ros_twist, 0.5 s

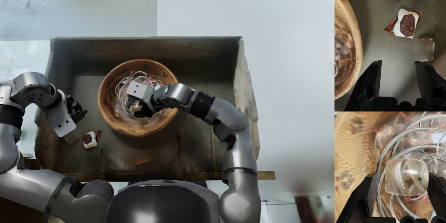R 285 108 57, 4 62 -78, 96 -23 -13, 52. L 219 279 128, -12 -7 -99, -56 83 0, 38. Camera 74 -1 665, 32 2 -95, 5 -100 0

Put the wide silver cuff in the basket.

right_twist: {linear: {x: 0.000, y: -0.002, z: 0.005}, angular: {x: 0.00, y: 0.00, z: -0.02}}
right_gripper: {position: 0.069}
left_twist: {linear: {x: 0.000, y: 0.000, z: 0.000}, angular: {x: 0.00, y: 0.00, z: 0.00}}
left_gripper: {position: 0.039}
